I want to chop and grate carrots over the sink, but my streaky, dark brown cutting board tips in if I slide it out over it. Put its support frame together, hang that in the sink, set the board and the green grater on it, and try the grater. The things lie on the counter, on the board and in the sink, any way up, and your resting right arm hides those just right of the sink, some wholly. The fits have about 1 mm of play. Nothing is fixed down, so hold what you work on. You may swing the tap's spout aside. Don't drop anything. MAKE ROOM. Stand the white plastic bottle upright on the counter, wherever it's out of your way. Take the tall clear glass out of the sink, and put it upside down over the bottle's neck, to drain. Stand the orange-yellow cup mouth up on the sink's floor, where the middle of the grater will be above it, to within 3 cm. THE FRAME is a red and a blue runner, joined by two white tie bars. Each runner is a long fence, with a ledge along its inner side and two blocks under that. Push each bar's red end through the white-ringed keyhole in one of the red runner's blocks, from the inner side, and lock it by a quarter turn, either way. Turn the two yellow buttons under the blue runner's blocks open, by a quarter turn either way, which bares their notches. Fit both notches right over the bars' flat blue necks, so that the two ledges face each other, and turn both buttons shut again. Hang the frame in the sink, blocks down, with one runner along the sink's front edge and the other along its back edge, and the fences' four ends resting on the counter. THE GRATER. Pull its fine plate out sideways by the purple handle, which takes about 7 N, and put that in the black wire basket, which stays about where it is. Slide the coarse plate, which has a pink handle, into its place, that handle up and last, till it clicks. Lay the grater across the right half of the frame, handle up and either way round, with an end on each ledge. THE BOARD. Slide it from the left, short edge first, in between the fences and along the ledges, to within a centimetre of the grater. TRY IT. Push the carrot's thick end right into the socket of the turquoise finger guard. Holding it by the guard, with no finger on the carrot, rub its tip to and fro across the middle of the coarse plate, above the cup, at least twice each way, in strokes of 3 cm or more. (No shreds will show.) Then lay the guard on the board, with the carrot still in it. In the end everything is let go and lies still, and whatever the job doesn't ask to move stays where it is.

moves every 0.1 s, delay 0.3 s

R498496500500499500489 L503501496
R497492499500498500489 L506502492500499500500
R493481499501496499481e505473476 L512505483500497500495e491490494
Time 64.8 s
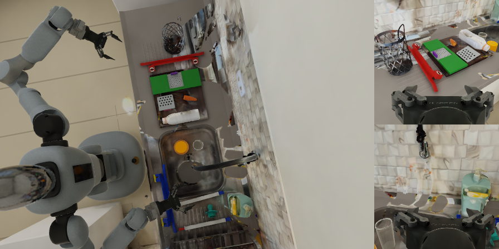C585 R511824193590529533534499406103e387833105 L415822376575561474466501406102e296792333

R489474499501495499486e506461468 L517506476500496500495e489489492
R488468497500494498481 L518510470500497502493
R487465498500493497487 L520509468500497501500
R486466499500493498481e498455472 L521508467500497500495
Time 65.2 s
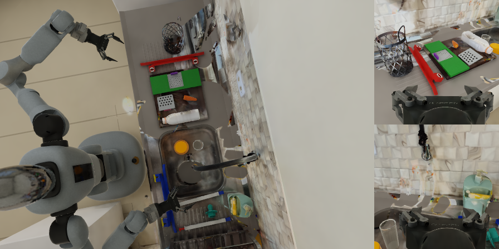C585 R510821193589529536538501407087e387827100 L418823373577560477470501404100e294791331

R486466500500493498487e499447471 L521507467500497500500e495494496
R487466501499493498481 L522507467500496500495e495488499
R487468503499493499487 L520510467500496502500
R490467507499493499491e503460486 L520510466500497501500
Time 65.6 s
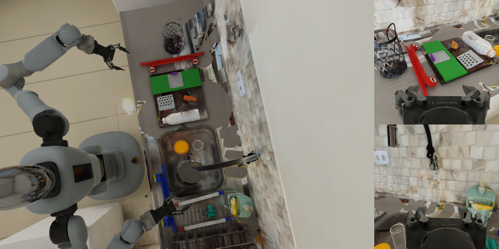C585 R504806192585526546547501412064e388810089 L428827361578561482477501403093e292791329

R492466509499493499500e508453486 L521507467500497500500e502493504
R495469513498494498500 L521507467499497500500e503488507
R498469516499495498500 L520509467500497501500
R501473519498496499500e528488503 L520509467500497501500
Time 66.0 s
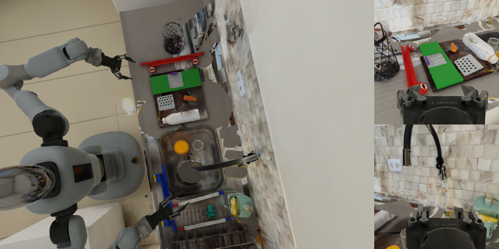C585 R500794195580527554556501417051e390795083 L436830350578561488485500401089e292790329

R505473519498497499500e538523514 L521507466500497501500e512492515
R506473526500496499500 L522507466500497501500e515485520
R507473529502497499500 L520509466500497501500
R508478530502497500500e545510522 L520509466500497500500
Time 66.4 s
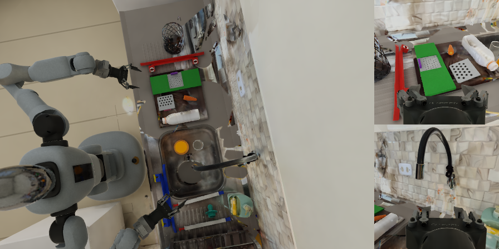C585 R499785201577528558560498420051e397786082 L443834340578562493491500400089e294789332

R507480531501497500500e540490517 L521508467500497500500e527486526
R509484527500498500500 L521507466500497501500e534478530
R507487528501498500500 L519509467500497502500
R506492521 L519509467500497501500
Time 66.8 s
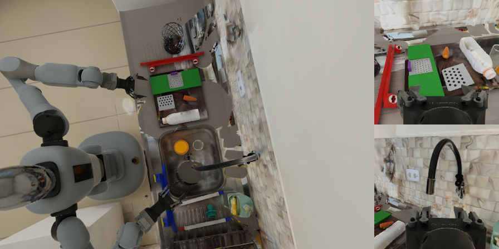C585 R501776212574527561564499423051e415797091 L451837329578563499498500400089e302786340

R504495515e513488505 L519509469500497500500
R503498506e503483497 L519508468500497500500
R503500500 L519508469500496501500e567478524
R503501498 L520508468500496501500
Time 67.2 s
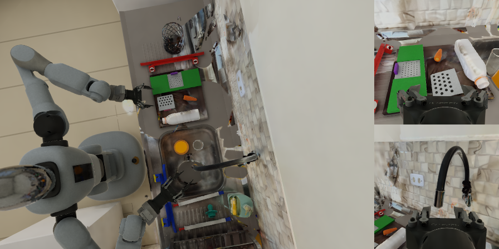C585 R503772222573526563566499425051e426795097 L460840318577563504504500400089e320779352

Re496486493 L519509469500497501500
R502500499e495481491 L518510472500497501500
R502500498 L516509478500497501500
L512507483500497501500
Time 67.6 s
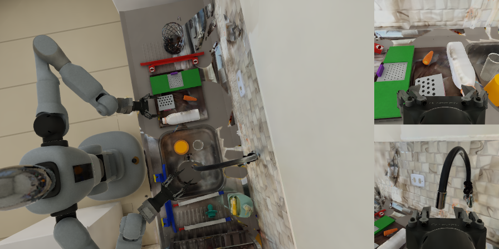C585 R504772223573526563566499425051e427790097 L468843305577564508511500401089e346771360

L511505488
Re494482492 L510504488500498500500
Re493479492 L508504491
R501500498 L506503491501499500500
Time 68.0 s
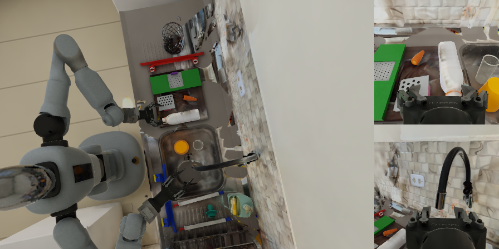C585 R504772223573527563565499424051e426786095 L474846296576564512515500401089e371766360

L505503495
L504502495500499500500
Re495486495 L504502497
Re494485494 L504501495
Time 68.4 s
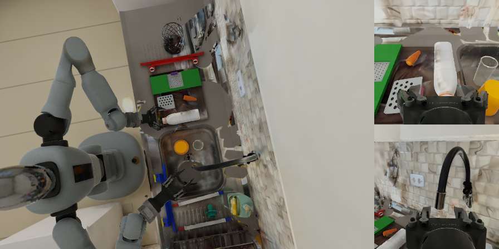C585 R504772223573527563565499424051e425782094 L476847293575564513517500402089e379765358

L504502495500499501500
L504502496
L503501497
hold
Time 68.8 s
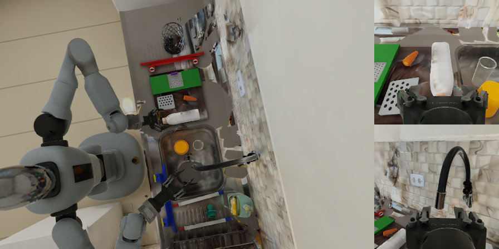C585 R504772223573527563565499424051e425779093 L478848291575564514519500402089e384765356

Re496492497
Re496493497
hold
hold
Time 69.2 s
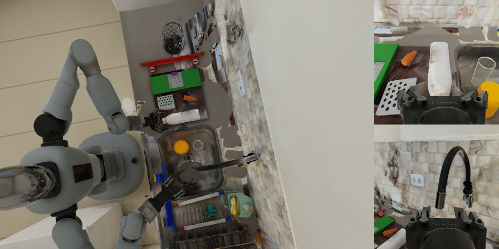C585 R504772223573527563565499424051e425779093 L478848290575565515519500402089e386764356

hold
R504502505500499500500
R509503509
R516506517
R520508522
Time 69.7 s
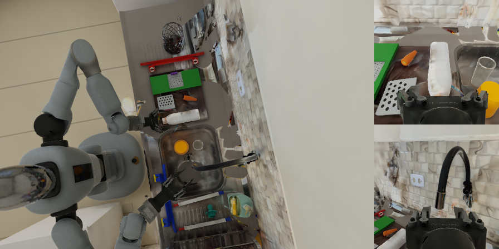C585 R504772223573527563566499424051e425777093 L479848290575565515519500402089e386764356

R520510520e520497516
R520508514e515494512
R515504501
R510501492
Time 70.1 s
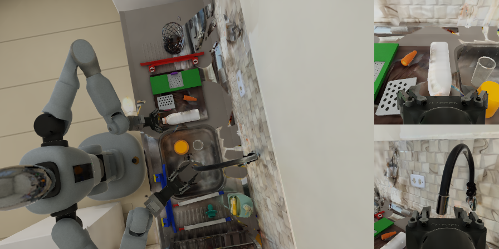C585 R511775230572526564566500425051e431778097 L479848290575565515519500402089e386764356

R508500485
R508500483500501500500
R510500479500502500500e485492488
R512500475e483491487
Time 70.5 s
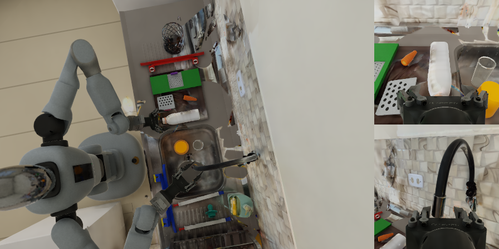C585 R515775230572526564567500425051e433777098 L479848290575565515519500402089e386764356

R515500469500503500500
R517500466500504500500
R519500465500504499500
R519500466500503499500
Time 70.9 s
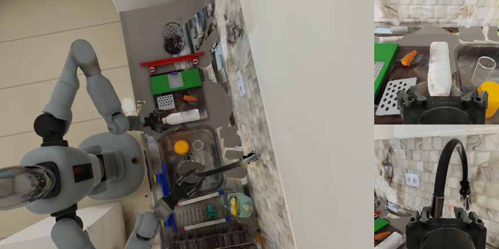C585 R517776223572527564566500425051e427775094 L479848290575565515519500402089e386764356

R520501467500503500500
R522501467500503500500
R523501469500503500500
R523502472499503501500
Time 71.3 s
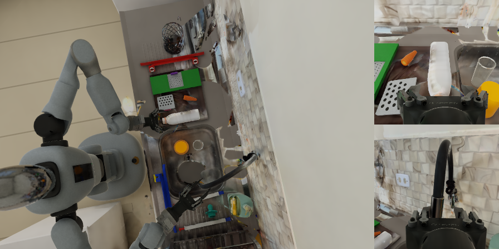C585 R523775211574526562564500423051e420774090 L479848290575565515519500402089e386764356

R516502481
R514500485500502500500
R513500486
R514500486
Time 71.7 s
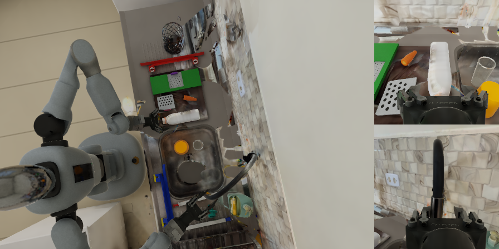C585 R531775200576526560562500421051e417774088 L479848290575565515519500402089e386764356

R512500488500502500500
R509500491
R507501493e499493499
R507501493e499493499
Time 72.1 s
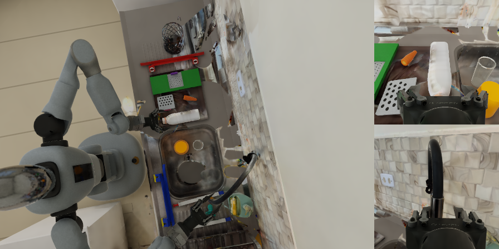C585 R535775196576526559561500421051e416774088 L479848290575565515519500402089e386764356

R508500492
R508500492
R506499494
R503500497
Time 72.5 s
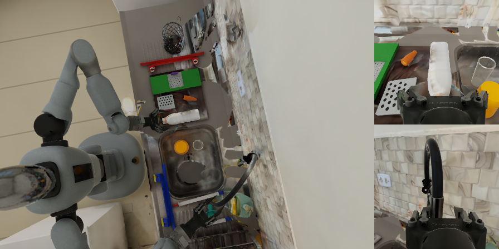C585 R538776194577526559561500421051e416773087 L479848290575565515519500402089e386764356

R502499498
R501500499
hold
L504504502
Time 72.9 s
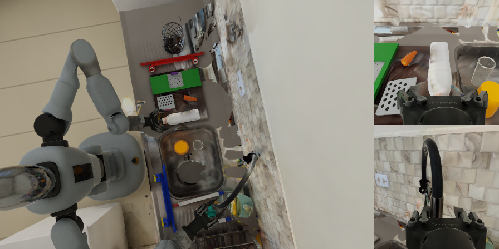C585 R539776192577526558560500420051e416772087 L479848290575565515519500402089e387764356

L508507503
L513510505
L513511505
L511510505
L508508503
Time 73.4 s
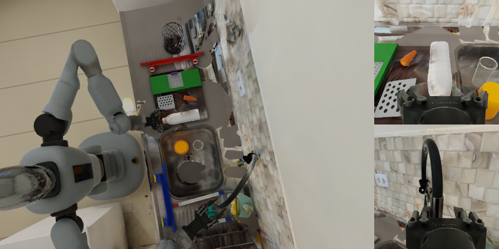C585 R539776192577526558560500420051e416772087 L481850290575565514519500402089e387765355

L507506502
L506505502e508496496
L506505502e508495496
L505503502
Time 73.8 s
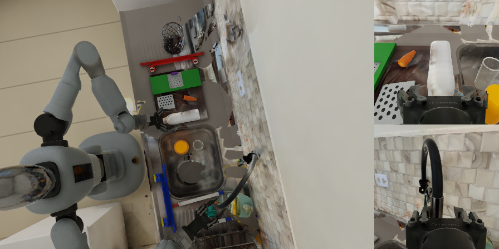C585 R539776192577526558560500420051e416772087 L485853292575565515519500402089e390766354

L504503502
L504503501
L504504500
L502503500500499500460
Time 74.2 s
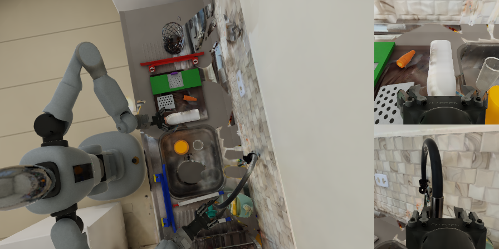C585 R539776192577526558560500420051e416772087 L487855292575565515519500402089e392765353

L501501500500500500460
L500500500500500500460
L500499501500500500460
L500499501500500499460
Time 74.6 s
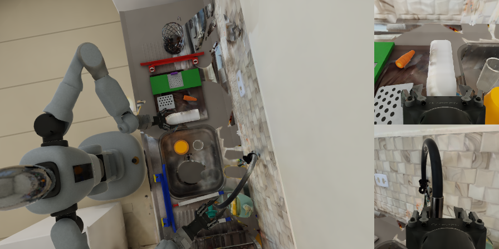C585 R539776192577526558560500420051e416772087 L488856292575565515520500402070e393765353

L500500501500500499460
L500500500500500500460
L499500500500500500460
hold
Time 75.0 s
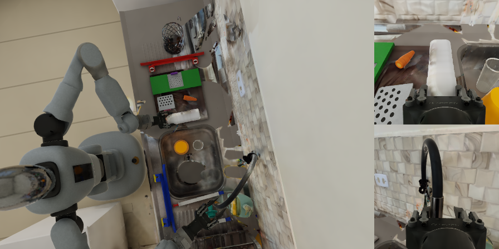C585 R539776192577526558560500420051e416772087 L488856292575564515520500402052e393765353

hold
hold
hold
R497498497 L500496500
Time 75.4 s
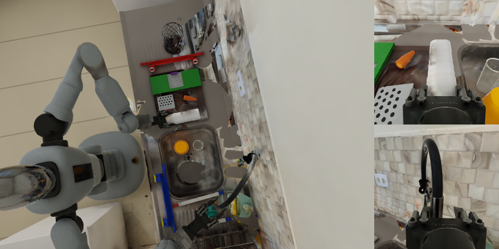C585 R539776192577526558560500420051e416772087 L488856293575564515520500402052e393765353

R493497494 L500491500
R484495489 L500481501
R475493488 L500474501500500501490
R471497488496498499500 L497472507501501503490
R470504490493496499500 L495473513501503504490
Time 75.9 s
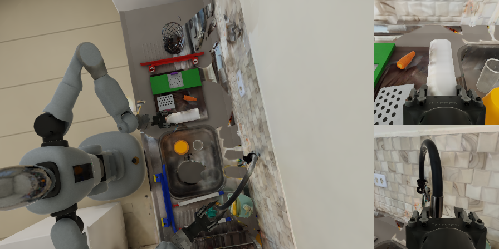C585 R539775189578527557559500419051e414772086 L488854293575565515520500402052e392764353

R471515495488493498500 L491475520501503506490
R474523496484492498500 L489477524502503507490
R474528498482491499500 L490478526502504508490
R474528498482491498500 L489481527502504509490
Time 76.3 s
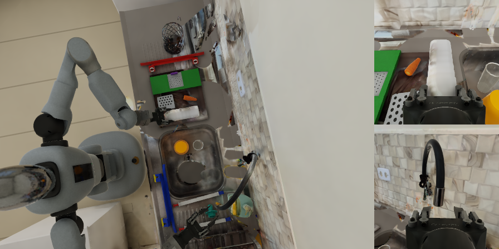C585 R529776183577530557561493421051e404772083 L485844297571569514517503402052e383760356

R474528497482491498500 L490480530502503508490
R473530497482491499500 L490481530502503508490
R474529498482491499500 L490482530502503508490
R474530498482491498500 L490483531502504508490
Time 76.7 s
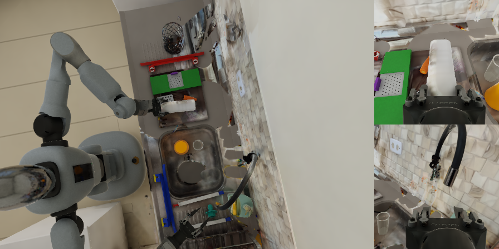C585 R520788179571544555570469435051e398772081 L479836308561578512509508401052e368759359

R474530498482491498500 L489484531502504509490
R473530498482491499500 L487484535503503510490e491393467
R473531498482491499500 L483483543504502511490e493386453
R473531498482491499500 L481480553505501511490e495396443
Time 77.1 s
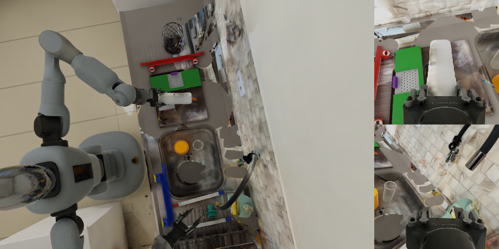C585 R513797177567554550574454451051e395772080 L475831317553584510502511401052e361753358

R473531498483491500500 L485481551505501510490
R474529499484491500500 L486487539504503510490
R479522500488493500500 L487487538504503510490e518454450
R483515503492495500500 L486487537504503510490e521463453
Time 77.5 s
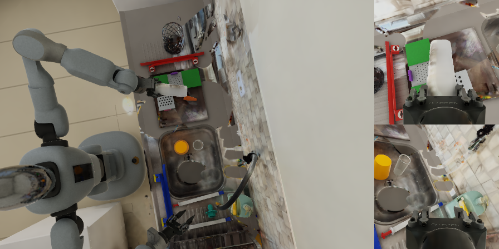C585 R504810173563566540577441476051e392772080 L468826331539592510493514401052e361714340

R490508503496497500500 L487488538504503509490
R493504504 L487490536503503509490
R495502503 L487491535503503510490e524488475
R495502503 L487490536504503510490e527490476
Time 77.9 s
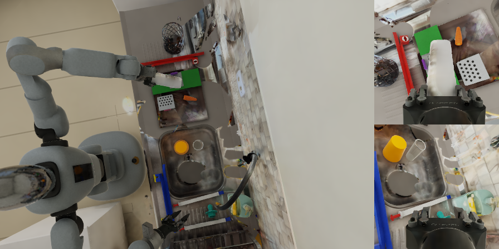C585 R499816172562570535577438488051e392772079 L462822342527595512485517403052e367700324

R495502503 L487491537504504510490
R495502503 L487492536503504510490
R496501503 L488493535503504510490e529500484
R498501502 L488493535504504510490e534500480
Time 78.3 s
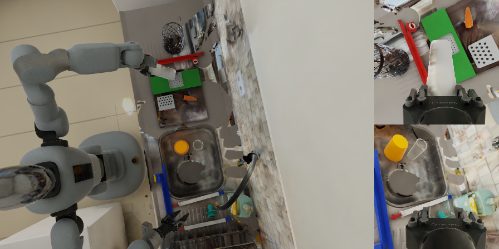C585 R499816172562570535578438489051e391772079 L456819355514598514477517404052e375696316

L486493536505504510490
L487495535504504510490
L488496534503504510490e532510491
L488496534503504510490e534512490
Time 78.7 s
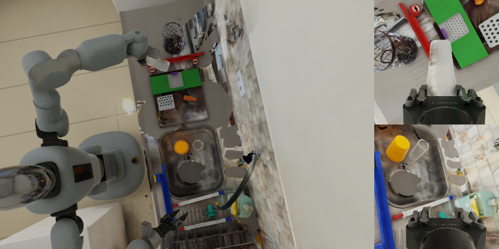C585 R498817173561571536578438489051e391772079 L450818368500598518467517407052e386697311

L486496536504504510490
L487498536504504510490
L488500534503504510490
L487501534503505510490
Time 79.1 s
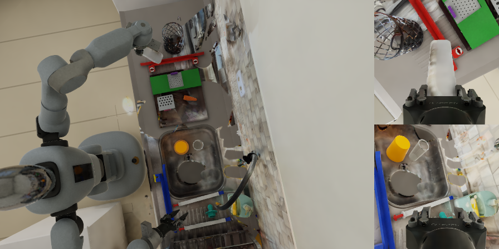C585 R498817173561571536578438489051e391772079 L443817381486597522459514410052e396701309

L487501534504505510490
L487502533504504510490
L487503533503504510490
L486503534503504510490
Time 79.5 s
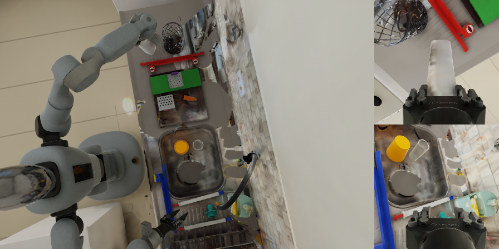C585 R498817173561571536578438489051e391772079 L437818394473592527451511414052e404708312

L487504533503504510490
L488506532503505510490
L488507532503505510490
L489507529503504509490
